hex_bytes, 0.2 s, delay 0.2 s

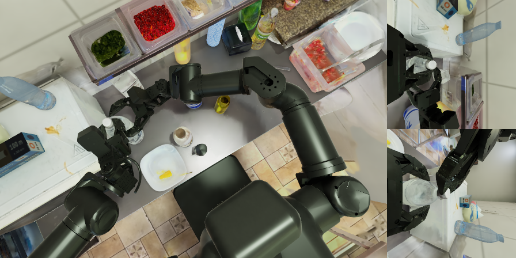R -301 753 131, -82 31 -48, -50 0 86, 79. L -290 684 131, -41 61 67, 85 0 53, 33. Camera 1006, 0 99 16, 100 0 0

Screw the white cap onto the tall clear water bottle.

81480A7F780080080050F8007DD803531811A3EC55
